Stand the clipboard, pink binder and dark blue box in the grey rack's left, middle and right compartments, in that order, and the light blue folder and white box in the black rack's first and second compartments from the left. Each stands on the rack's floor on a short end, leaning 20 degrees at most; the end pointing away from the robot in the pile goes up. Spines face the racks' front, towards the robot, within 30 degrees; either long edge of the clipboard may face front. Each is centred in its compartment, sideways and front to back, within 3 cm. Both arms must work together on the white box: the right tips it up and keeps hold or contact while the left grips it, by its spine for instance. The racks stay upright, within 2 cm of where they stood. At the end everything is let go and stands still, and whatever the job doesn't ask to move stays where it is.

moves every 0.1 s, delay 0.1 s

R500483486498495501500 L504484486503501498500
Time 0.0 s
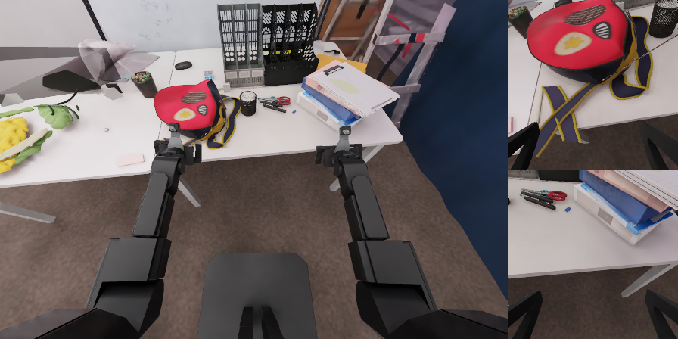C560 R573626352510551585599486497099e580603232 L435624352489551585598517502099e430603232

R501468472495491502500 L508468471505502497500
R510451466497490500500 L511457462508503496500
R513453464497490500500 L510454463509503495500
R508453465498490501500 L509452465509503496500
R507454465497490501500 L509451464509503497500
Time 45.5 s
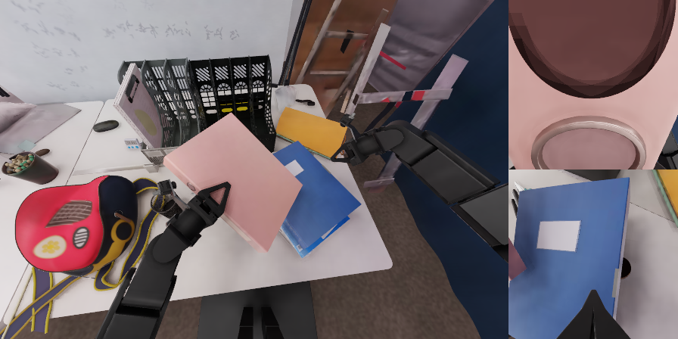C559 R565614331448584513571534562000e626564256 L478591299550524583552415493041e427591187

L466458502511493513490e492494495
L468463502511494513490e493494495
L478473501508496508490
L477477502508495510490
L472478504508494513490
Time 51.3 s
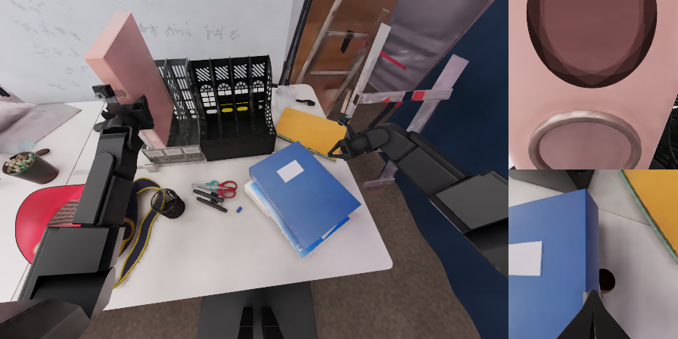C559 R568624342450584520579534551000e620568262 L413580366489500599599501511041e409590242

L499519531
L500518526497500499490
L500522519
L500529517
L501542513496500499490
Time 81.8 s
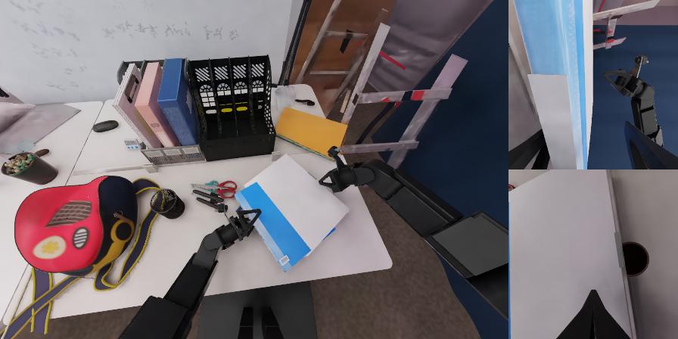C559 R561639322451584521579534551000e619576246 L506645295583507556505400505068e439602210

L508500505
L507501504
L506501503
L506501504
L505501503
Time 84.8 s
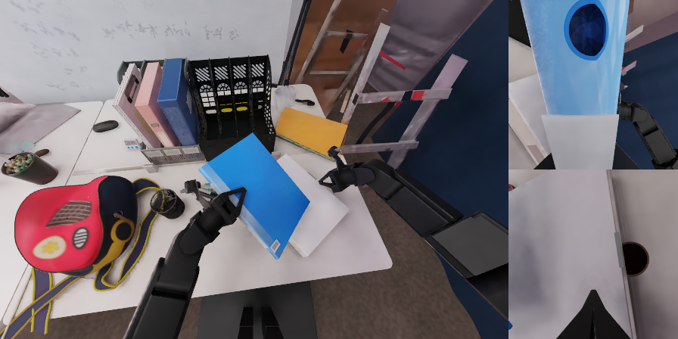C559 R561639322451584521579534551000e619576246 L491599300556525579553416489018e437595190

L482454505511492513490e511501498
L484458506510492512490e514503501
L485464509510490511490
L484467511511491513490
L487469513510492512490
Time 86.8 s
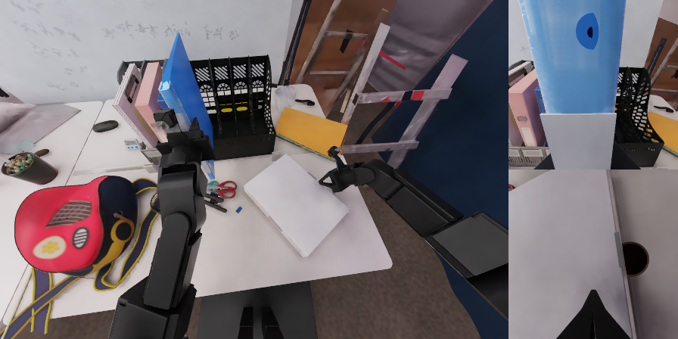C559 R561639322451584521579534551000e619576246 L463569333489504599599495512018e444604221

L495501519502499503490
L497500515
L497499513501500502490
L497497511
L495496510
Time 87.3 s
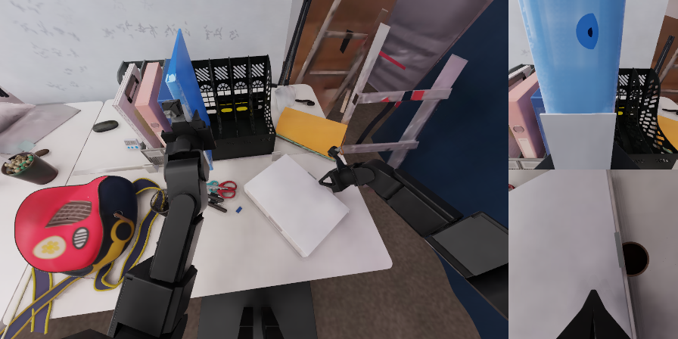C559 R561639322451584521579534551000e619576246 L462571340488503599599498512018e442604228

L495496509
L494496509502499502490
L494496509502499502490
L495496507
L495495504
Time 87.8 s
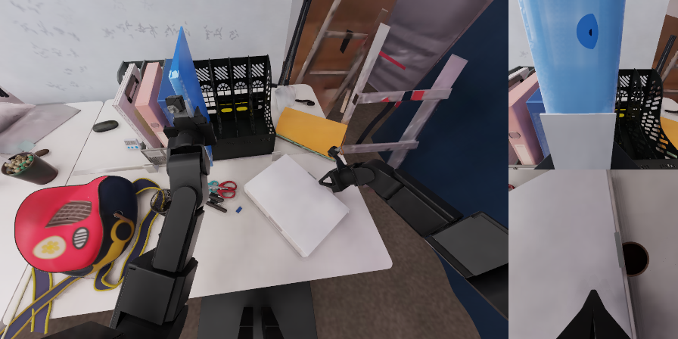C559 R561639322451584521579534551000e619576246 L462572343488503599599499512018e442604231

L495494502
L495494501
L495494501
L496495501
L498496500
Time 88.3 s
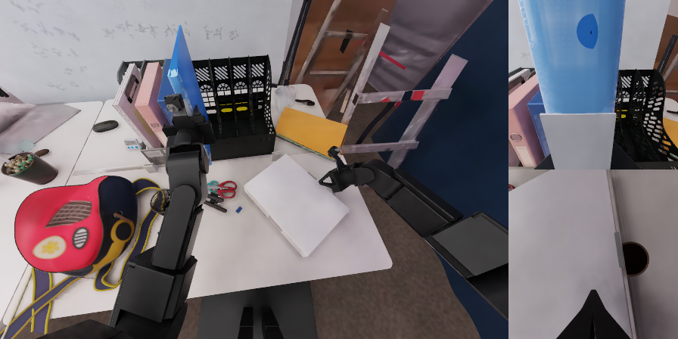C559 R561639322451584521579534551000e619576246 L460571344487502599599500513018e442604233

L499497500
hold
L500498500
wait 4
R492501504501494497500 L498501514
R485501509503488494500 L496503529
R484500512503490496500 L494505529
R483501511502490496500 L494512529497498501490
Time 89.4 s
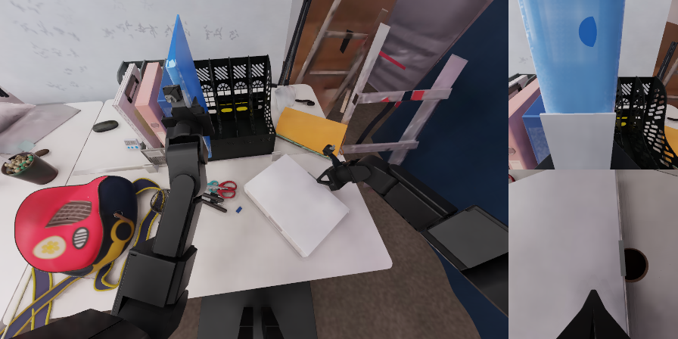C559 R557638325452586519574528561000e617576251 L459568351487499599599499513018e441603239

R485506508502487493500 L494515531497499500490
R485503509502490496500 L496512528
R483501510503490496500 L495511529497499501490
R485505509503486493500 L495513532497499500490
R485503508501490496500 L496512529497499500490
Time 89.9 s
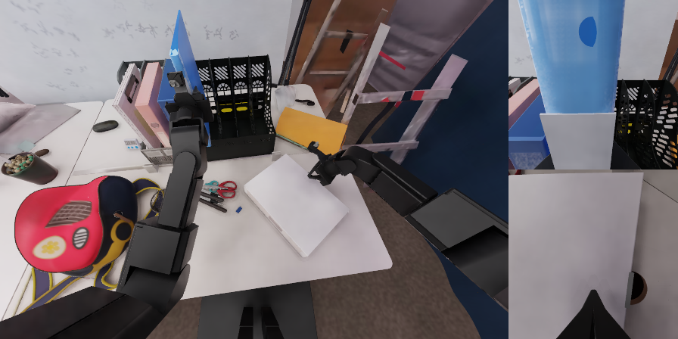C559 R550640329458590513561517577000e613576261 L457571365487500599599499513018e441601250

R484501512502490496500 L496512528497499500490
R485504510503487493500 L497514532
R485503509502490495500 L497513528497500500490
R482501510502489496500 L496514528497499500490
R484504511503486493500 L496517531
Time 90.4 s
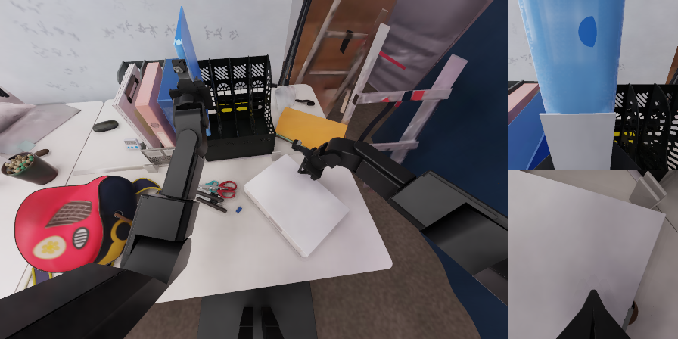C559 R543640333464593510546508589000e606575271 L455572378486500599599499514018e441597261

R487503509502491495500 L497517525496500500490
R483501510503490496500 L498527513497500499490
R483504510503485493500 L500539506498500497490
R486502509501491495500 L499538503495499498490
R483499511502492497500 L500541499495499498490
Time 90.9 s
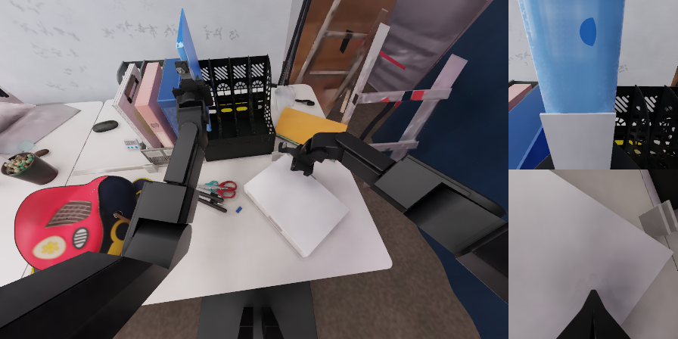C559 R535640339471595508527500596000e599572281 L452581386485501599599498515018e441595265

R486504508503488494500 L503541496499500497490
R489504509502490494500 L504544496497500497490
R482500511502489496500 L505550495495500497490
R484502512503487494500 L505552495496501496490
R487502509502490494500 L505546495495501497490
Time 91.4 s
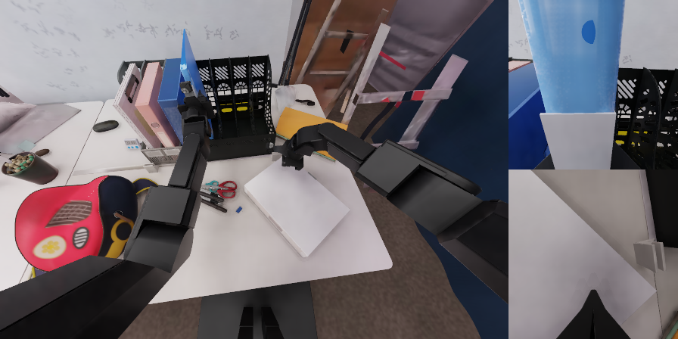C559 R528641343478597508506493600000e591569290 L451594385485498599599494514018e442596263

R484501510503489494500 L503545495496500497490
R485503510503487494500 L504543495498500496490
R486502509502490495500 L506540495496500497490
R487501510503490495500 L507534495496500498490
R489503509503489494500 L507526495e500500500
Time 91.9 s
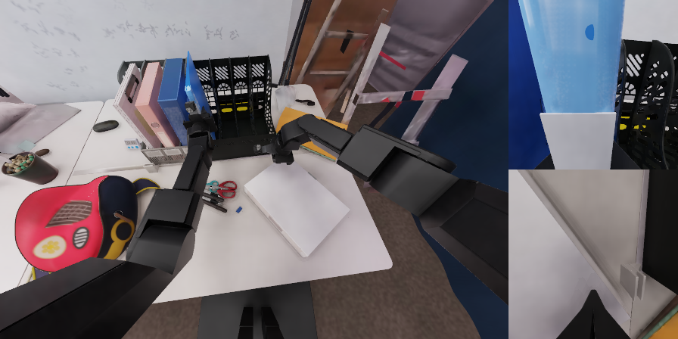C559 R521642347485598510485488598000e581564298 L451607384485498599598491515018e443597262

R488502509502490494500 L507525495497501499490e499499500
R491500506501494497500 L509518497497502502490
R494500505501496497500 L503514497
R496502504501495496500 L503513498
R496502506501495496500 L503514498
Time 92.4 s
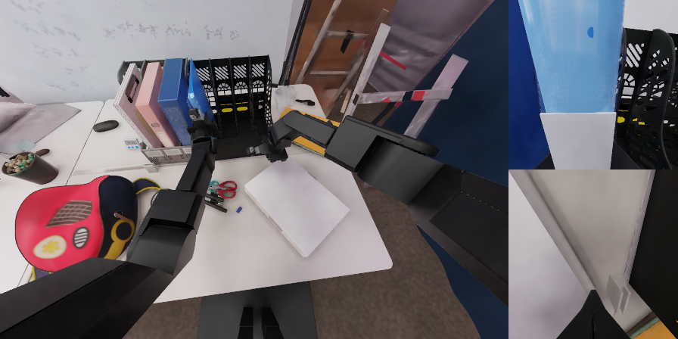C559 R517643350490599511473487595000e573561303 L452612384485499599598490515018e443597262

R491499506502495497500 L503514498
R493499505502495497500 L504512498499501500490
R495501504501495497500 L504511498
R497501504501496497500 L503511499
R498499504 L503509499
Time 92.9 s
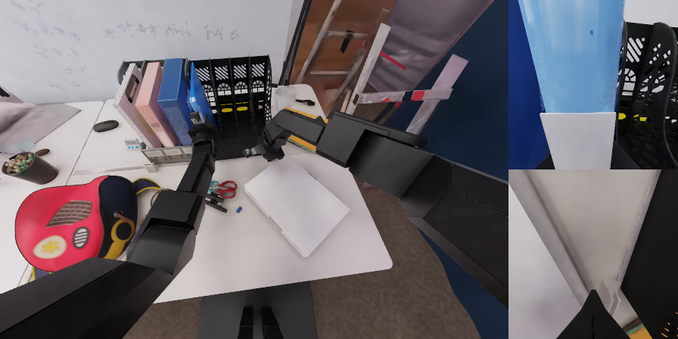C559 R513643352493599512464486592000e568559305 L452615383485499599598490515018e443597263

R500499502 L504507500
L504506500
L504506499
L504506499
L504506499
L503506499
L502505499
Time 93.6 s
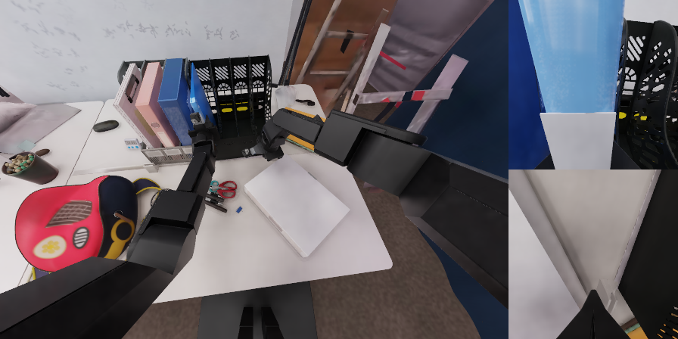C559 R514643352494599513464486592000e566558306 L452615383485499599598490515018e443597263

L501505499
L501504499
L501504498
L501504498
L500504498
L500504498
L501504498
L501502499
L501502500
hold
L500502499
L500503499
hold
R495512495 L500501500500500500517
R490524490 L500501500500500500517
R491536487 L499501500500500500515
R497543488 L499495501
R509539483495501498500 L501494486
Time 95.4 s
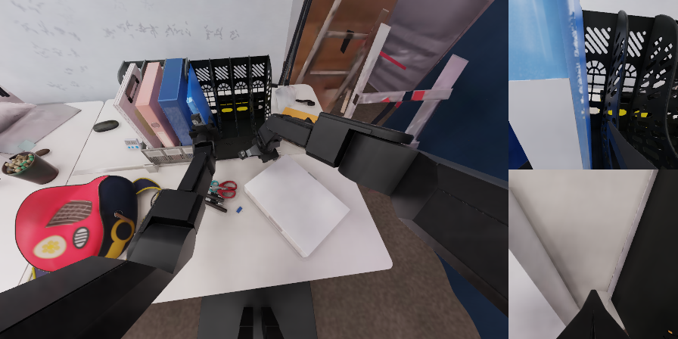C559 R508650353491598516462482591000e560559306 L452617383486500599599491514033e443597261

R515529482495502497500 L504494471
R513519486497501498500 L506495465
R515514481496501498500 L506494465
R517511475494501498500 L505485467
R516509475494501500500 L505483472503500501500
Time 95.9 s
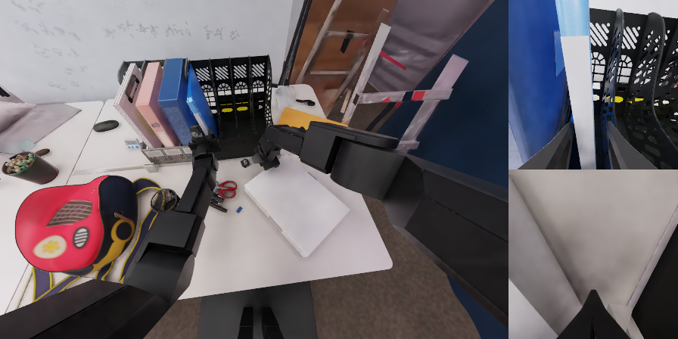C559 R515657348497599511462489592000e559561304 L454617368485501599598489515033e443601248

R515507473494501500500 L502479473
R518507466492501500500 L499470474
R516509470493500500500 L498470480504500500500e490501480
R518509469495500500500 L496470481504500500500e488500481
R520507465495501500500 L494468479502501500500
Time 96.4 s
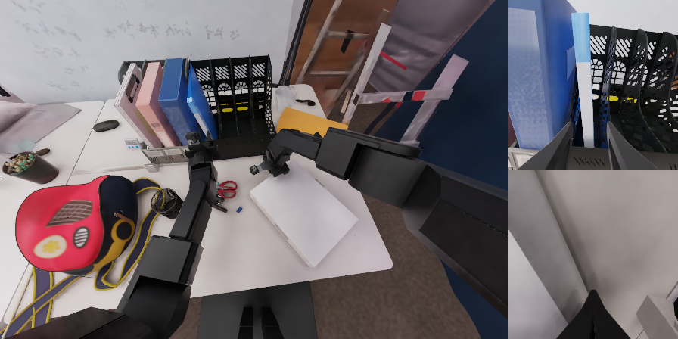C559 R522657340500600505462496592000e570564301 L455610357485502599598489515033e442603235

R516508468495500502500 L495472482
R519508468497500501500 L500478482501502499505
R520505466 L503482480498502497504
R516506468497500503500 L501483481500501498500
R519507467497501502500 L506489481498502496506
